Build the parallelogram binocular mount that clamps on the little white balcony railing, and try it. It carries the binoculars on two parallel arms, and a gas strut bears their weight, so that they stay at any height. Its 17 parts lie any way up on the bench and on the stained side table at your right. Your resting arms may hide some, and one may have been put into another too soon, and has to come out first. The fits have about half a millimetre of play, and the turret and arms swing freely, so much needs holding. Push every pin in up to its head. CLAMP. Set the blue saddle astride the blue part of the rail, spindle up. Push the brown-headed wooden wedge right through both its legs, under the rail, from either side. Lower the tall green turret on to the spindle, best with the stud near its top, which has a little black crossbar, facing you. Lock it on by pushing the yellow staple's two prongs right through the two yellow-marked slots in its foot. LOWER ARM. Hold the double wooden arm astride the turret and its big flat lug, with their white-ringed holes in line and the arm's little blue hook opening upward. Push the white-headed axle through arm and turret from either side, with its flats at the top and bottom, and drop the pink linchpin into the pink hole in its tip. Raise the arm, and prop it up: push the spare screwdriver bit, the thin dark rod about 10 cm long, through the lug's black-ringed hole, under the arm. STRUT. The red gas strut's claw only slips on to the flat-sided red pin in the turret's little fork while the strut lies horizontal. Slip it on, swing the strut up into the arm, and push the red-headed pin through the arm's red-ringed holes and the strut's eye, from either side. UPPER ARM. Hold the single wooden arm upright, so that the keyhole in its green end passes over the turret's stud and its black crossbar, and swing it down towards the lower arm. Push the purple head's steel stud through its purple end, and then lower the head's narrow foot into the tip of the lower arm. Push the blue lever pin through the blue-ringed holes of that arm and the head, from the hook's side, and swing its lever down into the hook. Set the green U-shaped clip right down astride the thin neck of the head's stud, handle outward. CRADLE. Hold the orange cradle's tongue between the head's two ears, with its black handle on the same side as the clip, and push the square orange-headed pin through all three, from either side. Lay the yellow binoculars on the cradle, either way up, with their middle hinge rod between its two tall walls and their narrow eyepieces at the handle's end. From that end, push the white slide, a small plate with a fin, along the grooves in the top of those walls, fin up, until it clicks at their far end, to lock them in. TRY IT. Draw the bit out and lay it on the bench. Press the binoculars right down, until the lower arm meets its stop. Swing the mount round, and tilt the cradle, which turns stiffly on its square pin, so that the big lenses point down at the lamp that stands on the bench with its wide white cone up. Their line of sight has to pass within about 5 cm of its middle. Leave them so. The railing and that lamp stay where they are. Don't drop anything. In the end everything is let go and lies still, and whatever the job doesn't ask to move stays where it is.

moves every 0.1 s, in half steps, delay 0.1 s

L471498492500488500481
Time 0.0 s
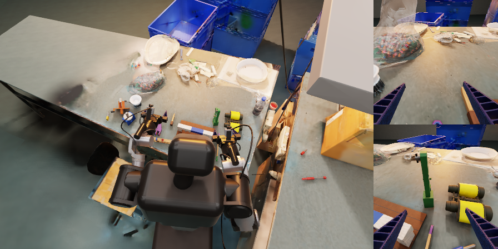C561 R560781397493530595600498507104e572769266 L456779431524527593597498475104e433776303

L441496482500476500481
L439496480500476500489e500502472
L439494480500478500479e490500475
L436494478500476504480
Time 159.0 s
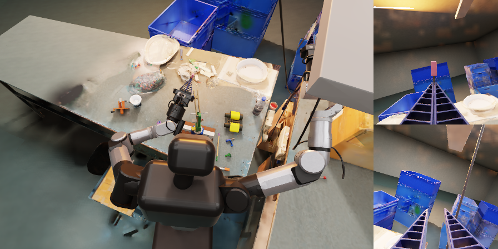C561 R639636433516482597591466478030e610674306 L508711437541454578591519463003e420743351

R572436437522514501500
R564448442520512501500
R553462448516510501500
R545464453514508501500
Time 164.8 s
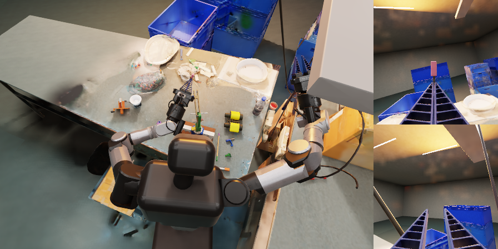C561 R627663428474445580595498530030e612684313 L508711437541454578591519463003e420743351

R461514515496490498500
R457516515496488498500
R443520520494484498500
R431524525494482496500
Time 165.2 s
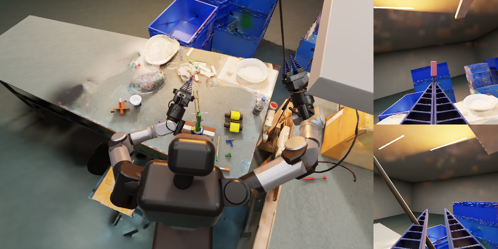C561 R616667431465449578592498540030e610684317 L508711437541454578591519463003e420743351

R459514513496490498500
R457516511496490498500
R443518512494486496500
R427522515492482495500
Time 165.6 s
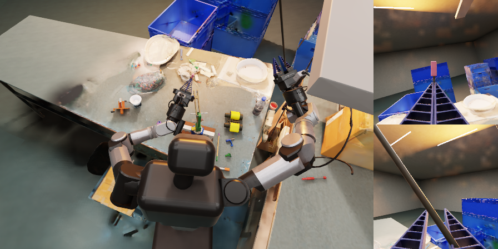C561 R605671434457452577588498548030e608684321 L508711437541454578591519463003e420743351

R452512509496488496500
R452512509496488498500
R441518512494486496500
R431522513492484495500
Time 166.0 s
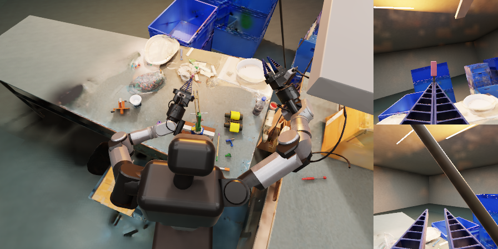C561 R594674437448457574582498557030e606684324 L508711437541454578591519463003e420743351

R454512507496488498500
R454512505496488496500
R442520504494486494500
R428520503491484493500
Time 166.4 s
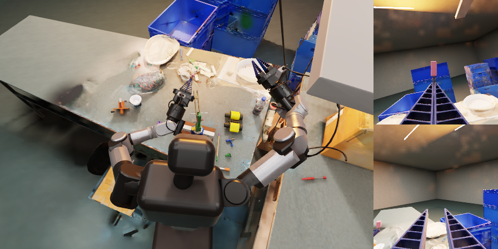C561 R583678438440462570577498564030e603684327 L508711437541454578591519463003e420743351

R452512503494490496500
R454512503496490496500
R440520504494486494500
R426522503491482493500
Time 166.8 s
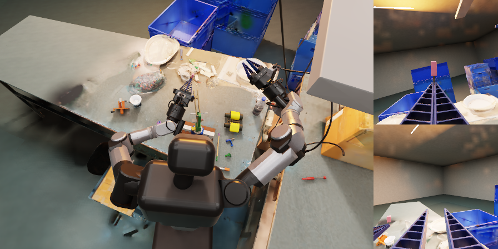C561 R571682439432467566570498571030e601683330 L508711437541454578591519463003e420743351

R456510503496490494500
R458512499496490494500e494502506
R444520496491486491500e492500507
R434522496491486491500
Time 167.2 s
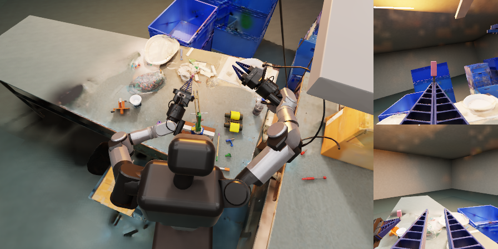C561 R559686439425475560563499578030e598683333 L508711437541454578591519463003e420743351

R456512499496492494500
R452514495494490494500
R441524494491486491500
R427526493491484489500
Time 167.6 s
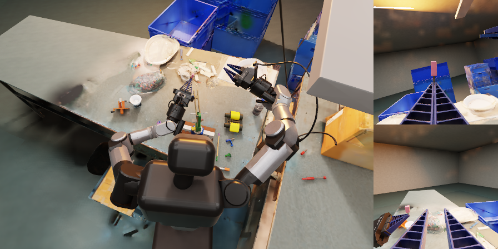C561 R548690438419482555556500583030e595682335 L508711437541454578591519463003e420743351

R456514497495490492500
R458516495493490492500
R447526489491488487500
R437526486491486487500
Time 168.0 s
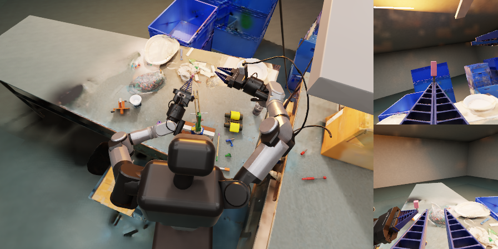C561 R537695436413491548548501587030e591681338 L508711437541454578591519463003e420743351

R457516491493492490500
R465518492495494492500
R467516492495494492500
R465516492493492492500
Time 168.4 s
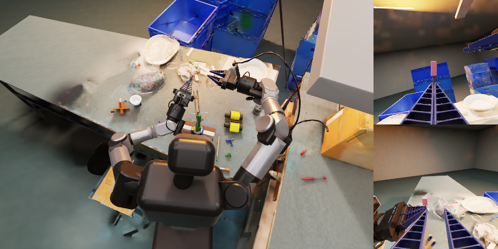C561 R528699434410499543543502590030e587679340 L508711437541454578591519463003e420743351

R474510494496494494500
R480508495498496494500
R484506497498496496500
R484508497498496496500
